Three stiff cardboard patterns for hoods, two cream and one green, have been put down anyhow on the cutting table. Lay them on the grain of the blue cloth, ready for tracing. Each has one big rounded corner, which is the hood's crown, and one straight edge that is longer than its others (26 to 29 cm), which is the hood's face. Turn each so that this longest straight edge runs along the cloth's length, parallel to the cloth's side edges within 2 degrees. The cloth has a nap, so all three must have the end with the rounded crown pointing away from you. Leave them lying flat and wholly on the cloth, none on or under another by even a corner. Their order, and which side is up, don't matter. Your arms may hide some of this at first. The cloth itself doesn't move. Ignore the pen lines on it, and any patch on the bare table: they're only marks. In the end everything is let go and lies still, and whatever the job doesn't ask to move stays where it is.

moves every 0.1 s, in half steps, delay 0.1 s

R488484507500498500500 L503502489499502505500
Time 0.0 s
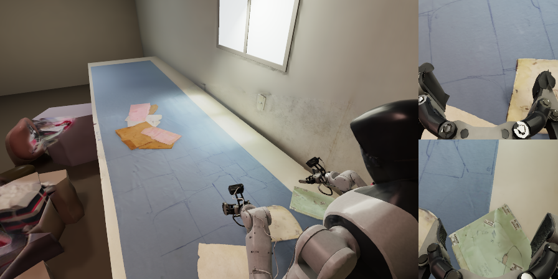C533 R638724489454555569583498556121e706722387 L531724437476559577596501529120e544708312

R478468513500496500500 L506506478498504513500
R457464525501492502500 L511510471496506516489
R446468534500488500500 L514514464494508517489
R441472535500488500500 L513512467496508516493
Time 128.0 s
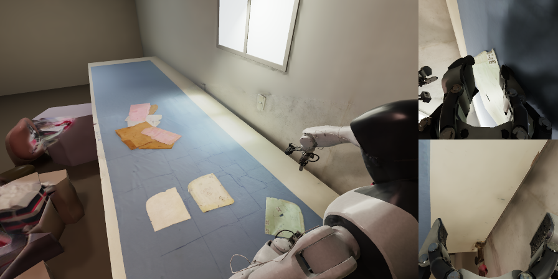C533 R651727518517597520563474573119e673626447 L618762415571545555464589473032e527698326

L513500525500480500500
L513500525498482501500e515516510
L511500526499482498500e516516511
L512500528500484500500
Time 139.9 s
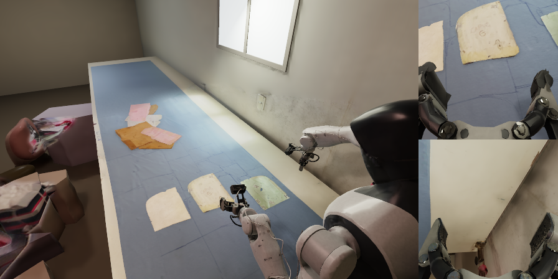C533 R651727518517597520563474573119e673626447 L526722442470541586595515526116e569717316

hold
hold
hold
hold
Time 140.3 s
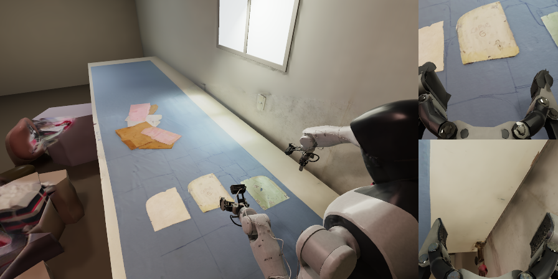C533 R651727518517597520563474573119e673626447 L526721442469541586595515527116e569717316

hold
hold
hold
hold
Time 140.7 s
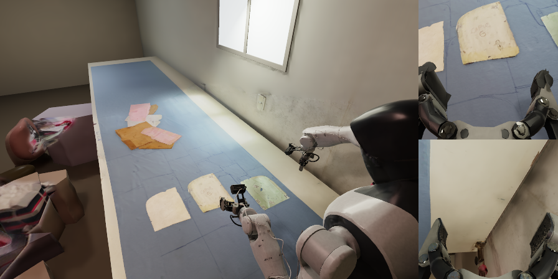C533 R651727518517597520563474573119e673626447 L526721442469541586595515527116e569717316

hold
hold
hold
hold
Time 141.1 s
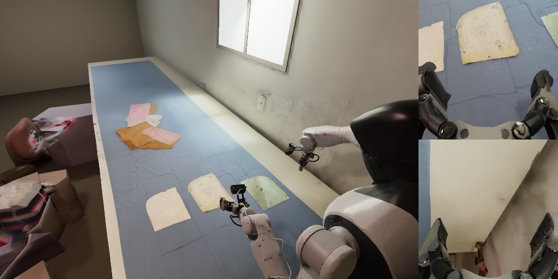C533 R651727518517597520563474573119e673626447 L526721442469541586595515527116e569717316

done
